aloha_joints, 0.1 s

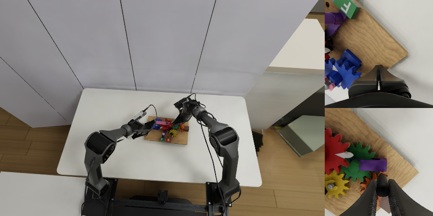R joints 29 118 -85 -1 53 -12, 388 -112 84, 10 9 -99, 61 -79 -1, 13. L joints -29 110 -55 0 20 -67, 335 103 33, 29 -19 -94, -55 77 -32, 0. Camera -95 6 1091, 49 0 -87, 3 -100 1
[-0.502, 1.917, -0.966, -0.004, 0.346, -1.172, 0.00, 0.511, 2.063, -1.488, -0.011, 0.925, -0.213, 0.13]

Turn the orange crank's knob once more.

[-0.502, 1.953, -0.938, -0.003, 0.367, -1.172, 0.00, 0.464, 2.012, -1.394, -0.017, 0.875, -0.261, 0.00]
